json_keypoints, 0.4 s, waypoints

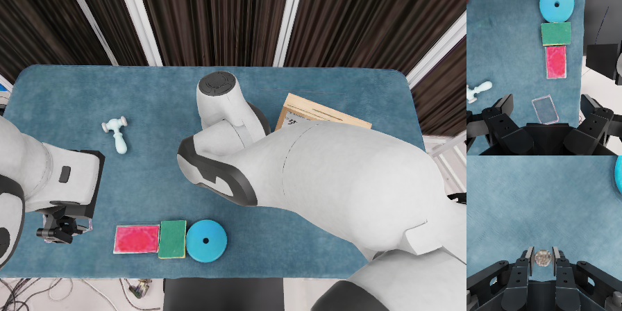R 516 8 81, -7 -4 -100, -67 74 2, 22. L 330 255 318, 1 3 -100, -100 1 -1, 85. Camera 225 -14 837, 37 0 -93, 3 -100 1
{"right": {"points": [524.3, 12.2, 201.0, 530.3, -7.7, 80.9, 501.9, 23.5, 81.7]}, "left": {"points": [328.2, 251.7, 437.6, 277.4, 255.0, 317.0, 382.4, 254.4, 318.4]}}

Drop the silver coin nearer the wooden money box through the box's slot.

{"right": {"points": [533.5, -14.9, 257.1, 531.5, -50.1, 141.3, 503.6, -34.1, 141.4]}}
